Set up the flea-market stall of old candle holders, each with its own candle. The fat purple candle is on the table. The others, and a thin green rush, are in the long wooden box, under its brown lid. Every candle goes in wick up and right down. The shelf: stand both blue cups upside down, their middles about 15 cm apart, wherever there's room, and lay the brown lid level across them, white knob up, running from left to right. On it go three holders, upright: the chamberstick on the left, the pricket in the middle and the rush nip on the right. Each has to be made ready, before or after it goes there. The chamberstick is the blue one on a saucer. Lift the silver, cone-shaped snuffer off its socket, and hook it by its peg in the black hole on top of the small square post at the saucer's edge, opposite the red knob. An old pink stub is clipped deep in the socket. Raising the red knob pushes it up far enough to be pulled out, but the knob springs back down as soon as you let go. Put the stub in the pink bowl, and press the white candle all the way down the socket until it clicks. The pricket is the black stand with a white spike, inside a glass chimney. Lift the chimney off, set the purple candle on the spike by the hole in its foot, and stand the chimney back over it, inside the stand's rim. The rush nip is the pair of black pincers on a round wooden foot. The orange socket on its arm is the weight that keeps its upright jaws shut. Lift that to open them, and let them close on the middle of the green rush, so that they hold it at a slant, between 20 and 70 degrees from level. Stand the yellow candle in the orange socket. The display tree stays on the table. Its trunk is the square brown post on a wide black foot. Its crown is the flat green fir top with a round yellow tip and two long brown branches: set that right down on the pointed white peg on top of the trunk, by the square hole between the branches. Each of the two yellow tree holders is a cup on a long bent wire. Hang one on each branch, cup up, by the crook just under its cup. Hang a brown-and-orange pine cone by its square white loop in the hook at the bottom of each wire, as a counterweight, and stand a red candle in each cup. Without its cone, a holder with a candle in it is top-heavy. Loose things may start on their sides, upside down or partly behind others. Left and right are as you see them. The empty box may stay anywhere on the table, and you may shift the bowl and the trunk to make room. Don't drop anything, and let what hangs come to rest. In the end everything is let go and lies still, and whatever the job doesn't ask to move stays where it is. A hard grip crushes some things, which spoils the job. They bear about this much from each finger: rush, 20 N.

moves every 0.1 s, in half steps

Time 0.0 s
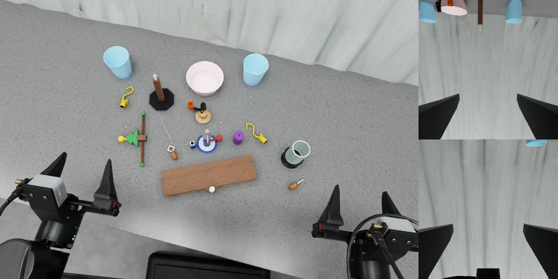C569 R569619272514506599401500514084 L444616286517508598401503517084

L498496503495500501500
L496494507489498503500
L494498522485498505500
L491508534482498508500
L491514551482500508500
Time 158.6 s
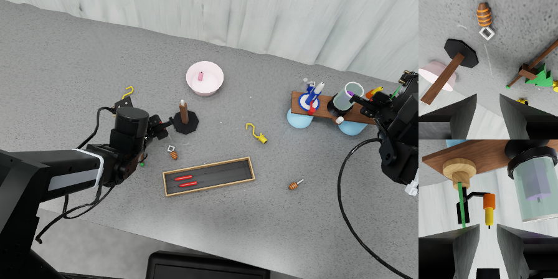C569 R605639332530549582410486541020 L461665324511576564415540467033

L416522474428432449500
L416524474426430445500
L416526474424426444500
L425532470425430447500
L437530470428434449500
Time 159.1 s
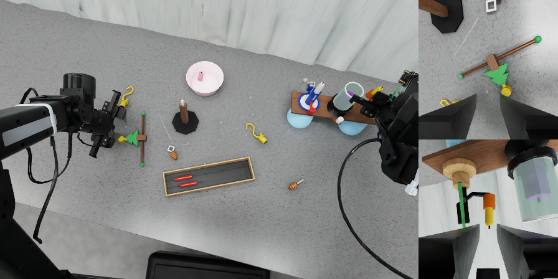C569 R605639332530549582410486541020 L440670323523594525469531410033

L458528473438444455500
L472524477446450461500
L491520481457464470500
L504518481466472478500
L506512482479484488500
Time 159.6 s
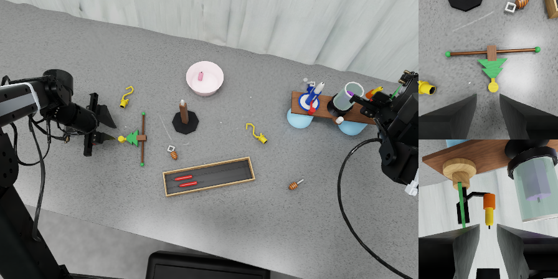C569 R605639332530549582410486541020 L435675321540591506504505400033

L505504487488494493500
L501500491493498496500
L501500491494498499500
L500502488494498499500
L502502489
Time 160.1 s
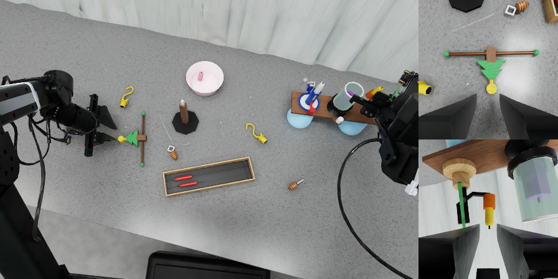C569 R605639332530549582410486541020 L435675321542591504506502400033

L501502491
L500500496
hold
hold
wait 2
L504512500
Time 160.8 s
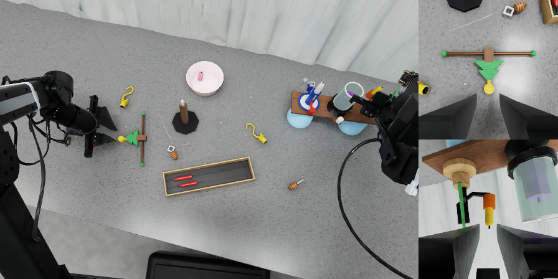C569 R605639332530549582410486541020 L435675320542591503506500400033

L510524499
L515532502
L516530505
L513522505
L509516505
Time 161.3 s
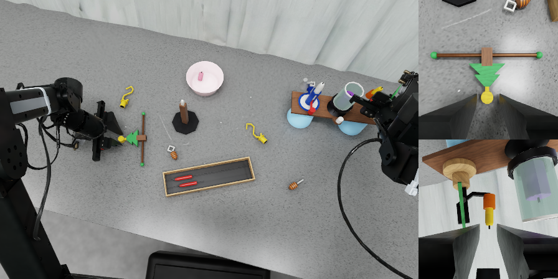C569 R605639332530549582410486541020 L438682319542591502506500400033

L504508505502500501467
L502502504502500501467
L502500501502500501481
L502500501502500501484
L500488500502502501484
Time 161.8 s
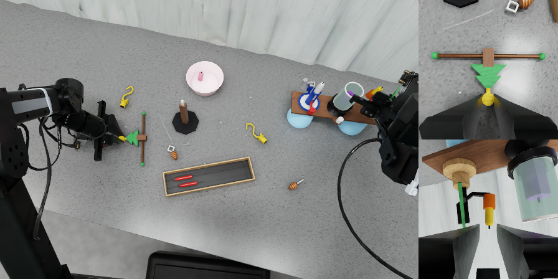C569 R605639332530549582410486541020 L439682320543590503507500400017

L500476500501502503484
L502452501509512505490
L506434506520522509490
L522426510543550521490
L533428515563572530490
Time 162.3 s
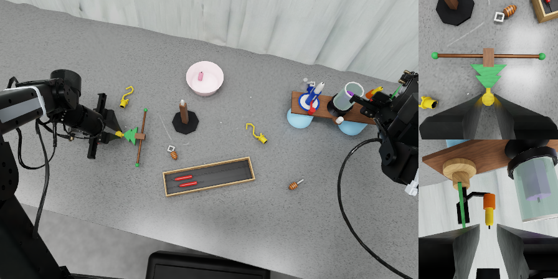C569 R605639332530549582410486541020 L441670319536593510486516402017

L548426526577588538490
L553422533581590543490
L558418539586588548490
L564414542589588550490
L570408543591584554490
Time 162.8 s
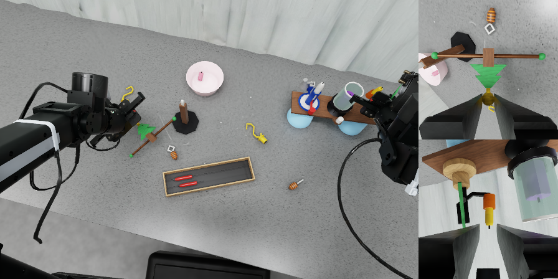C569 R605639332530549582410486541020 L455655323524586546421545459017

L575402546593578555490
L583396548596570554490
L590392548598564555490
L585398545587548546490
L578404541576536537490
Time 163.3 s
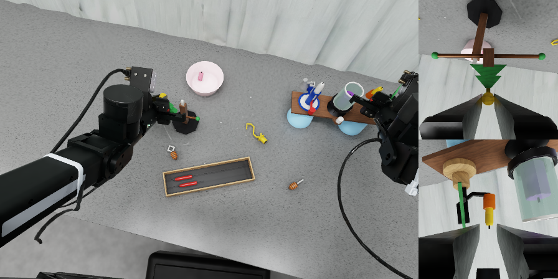C569 R605639332530549582410486541020 L475636332529554579405512527017

L562430532548520521490
L551454523524508510490
L530484515511502502490
L513504510507500500490
L504504505
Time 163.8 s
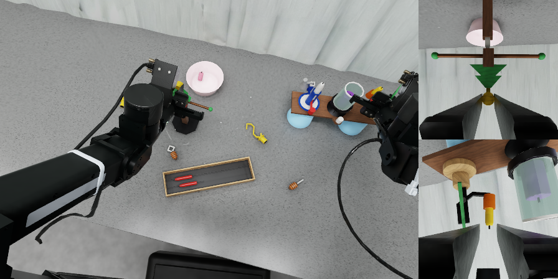C569 R605639332530549582410486541020 L483632335531544585406500534017

L502494504
L502496501
L502494501
L502494501
L502494501
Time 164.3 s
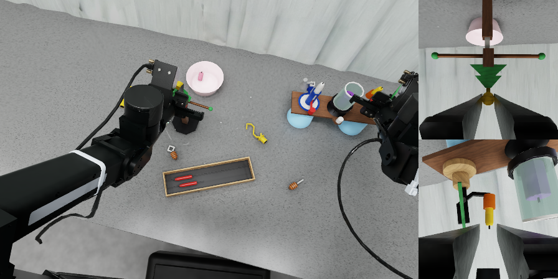C569 R605639332530549582410486541020 L483632335531543585406500534017

L502494501
L502494501
L501494503
L501494503
L502494501
L502496501
L501496503
hold
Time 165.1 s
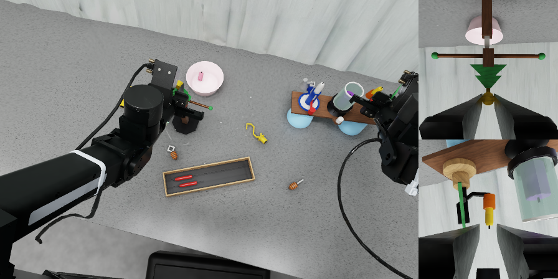C569 R605639332530549582410486541020 L483632336531543585406500534017

hold
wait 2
L502496501498504499490
L502494501496506500490
L502502501496506500490
L500510500
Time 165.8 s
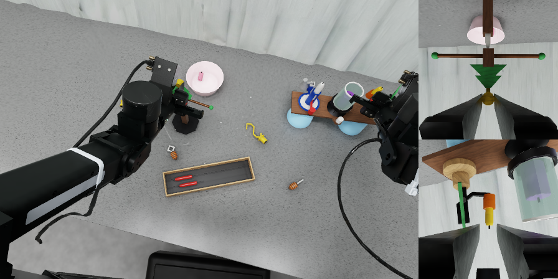C569 R605639332530549582410486541020 L483631336533543584407501536017

L501516498
L501522498
L500514500
L500510500
L500514500
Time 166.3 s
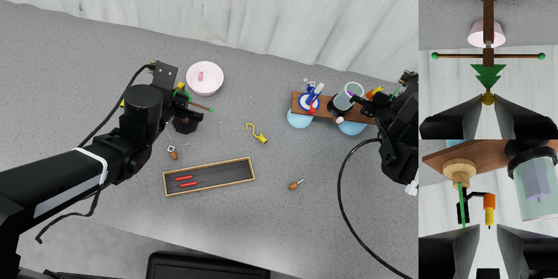C569 R605639332530549582410486541020 L484635336533544584407501536017

L500514500
L500512500
L500512500
L500510500
L500508500
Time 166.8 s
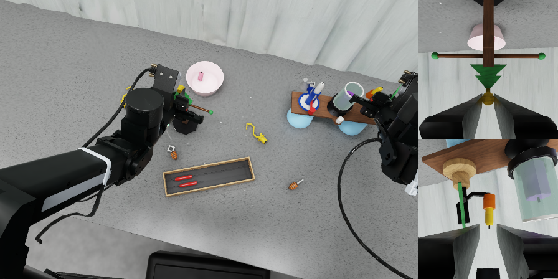C569 R605639332530549582410486541020 L484637336533544584407501536017

L500504500
hold
hold
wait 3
L498502499500500500516
L500502500500500500516
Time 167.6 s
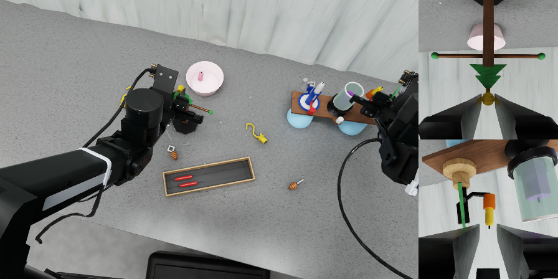C569 R605639332530549582410486541020 L484637336533544584407501537024

L500502500499500502512
R499500502
R493484496497492498500 L495494488
R484470491492484498500 L492488479
R455466483485468494506 L487478467
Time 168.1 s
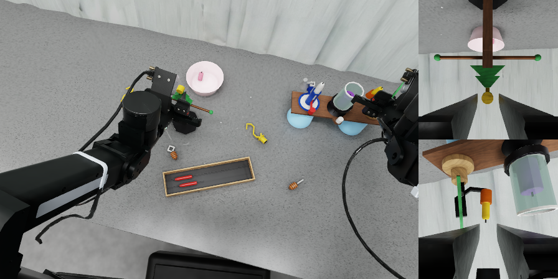C569 R603635331525551582407488536021 L482637333533544583407501537031

R427476474480456491506 L484472460
R394502468474444489500 L469478475501492498500
R373522463469438489500 L452486491501484498500
R367546462469438489500 L439498506500480500500
R372554462472440488500 L434500514500480500500
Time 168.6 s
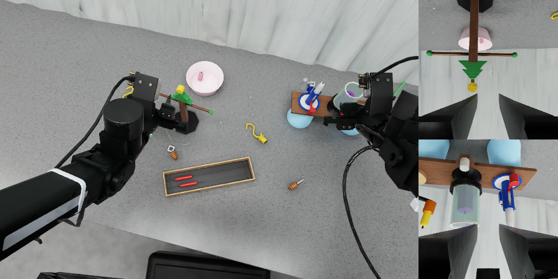C569 R578637323495566575400499494025 L472634330526544586404501529031

R379564466474444489500 L446502513501488498500
R384572469474446489500 L461500512501492498500
R396586472476448490500 L483494506
R403592476478450490500 L496494502
R420594486483458493500 L502494501
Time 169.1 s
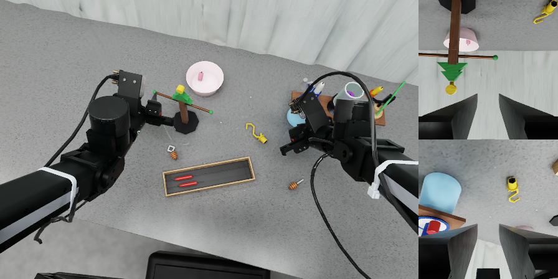C569 R553656317474581553411501454025 L466635331521544587403501524031

R432594493487464495500 L502494501
R456582500491472495500 L502496501
R466568506495478497500 L502496501
R479550508498486499500 L502496501
R484540504500490500500
